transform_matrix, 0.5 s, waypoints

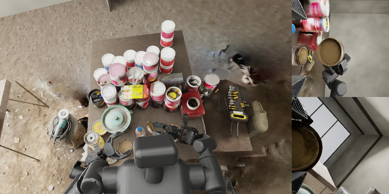R 288 3 322, 17 97 16, 67 1 -74, 101. L 228 121 288, 45 -89 3, -89 -45 4, 107. Camera -44 13 1443, 43 1 -90, -2 -100 -2
right matrix: 0.723 0.670 0.171 0.288 -0.236 0.006 0.972 0.003 0.650 -0.743 0.162 0.322; gripper: 0.101
left matrix: 0.024 -0.892 0.452 0.228 0.045 -0.451 -0.892 0.121 0.999 0.042 0.029 0.288; gripper: 0.107

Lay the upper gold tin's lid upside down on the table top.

right matrix: 0.779 0.569 0.265 0.302 -0.395 0.117 0.911 -0.035 0.488 -0.814 0.316 0.331; gripper: 0.085
left matrix: -0.031 -0.933 0.357 0.260 0.117 -0.359 -0.926 0.047 0.993 0.013 0.120 0.311; gripper: 0.108
